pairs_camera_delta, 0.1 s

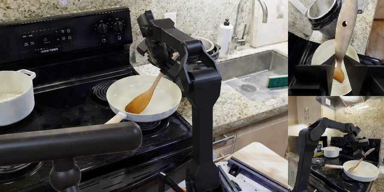R 71 -96 1108, 22 35 91, 67 62 -40, 15. Camera 741, 0 -85 -53

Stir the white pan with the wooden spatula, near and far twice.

position x=-10 y=-7 z=+5 rotation rx=+0.3 ry=-1.6 rz=-1.5 grip=-15
